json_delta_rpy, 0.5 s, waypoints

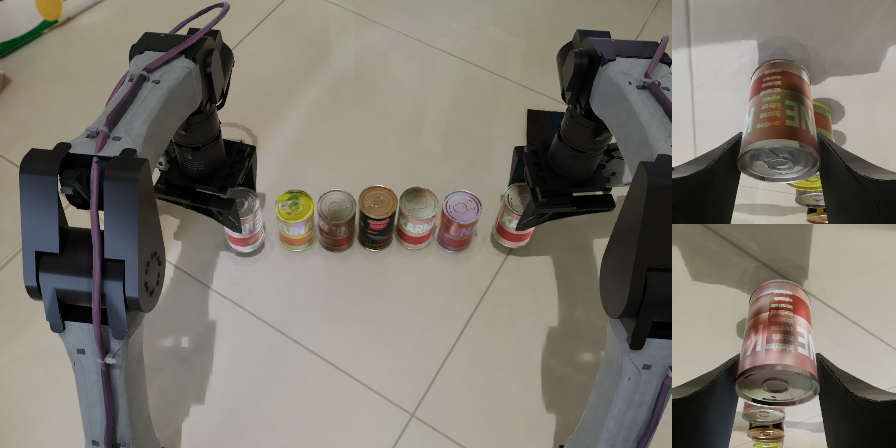R 383 -222 90, 0 0 -100, -100 -8 0, 53. L 382 154 83, -4 1 -100, 96 -26 -4, 53. Camera -102 21 806, 54 0 -84, 1 -100 0

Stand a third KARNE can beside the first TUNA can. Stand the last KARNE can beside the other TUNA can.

{"right": {"position": {"x": 1.1, "y": 6.8, "z": -7.7}, "rotation": {"roll": 0.4, "pitch": 1.0, "yaw": 0.0}, "grip": 0.14}, "left": {"position": {"x": 3.2, "y": -2.8, "z": -0.3}, "rotation": {"roll": -0.7, "pitch": -1.1, "yaw": -0.5}, "grip": 0.13}}
